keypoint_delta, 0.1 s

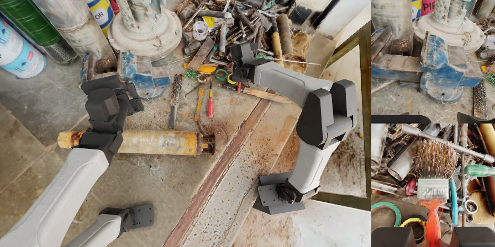R 264 610 464, 29 69 66, 96 -22 -19, 12. L -211 496 279, -13 43 89, 98 -10 19, 74. Camera 663, 0 94 35, 100 0 0

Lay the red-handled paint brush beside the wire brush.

R499491497509493501487499506 L500500500496501499504500501
